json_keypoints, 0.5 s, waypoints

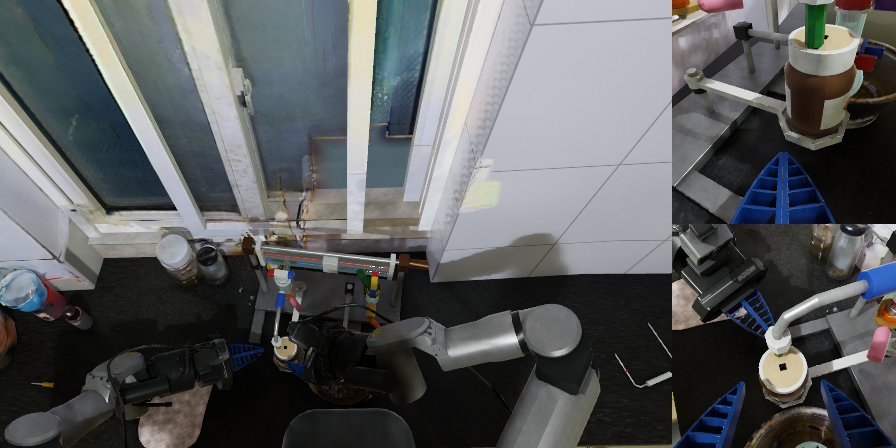R 325 69 190, 27 66 -70, 92 -40 -1, 61. L 346 171 90, 31 -87 -38, -94 -33 -1, 0. Camera 45 -24 1316, 45 1 -89, -1 -100 -2
{"right": {"points": [292.4, -10.1, 274.8, 287.9, 84.6, 190.8, 362.2, 52.5, 189.7]}, "left": {"points": [309.5, 275.5, 135.4, 337.0, 167.6, 89.8, 355.9, 174.2, 89.9]}}

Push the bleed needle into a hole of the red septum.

{"right": {"points": [293.4, -37.3, 325.3, 283.8, 72.0, 261.8, 361.4, 61.8, 285.1]}, "left": {"points": [310.0, 276.7, 135.3, 336.9, 168.2, 90.5, 355.8, 174.7, 90.6]}}
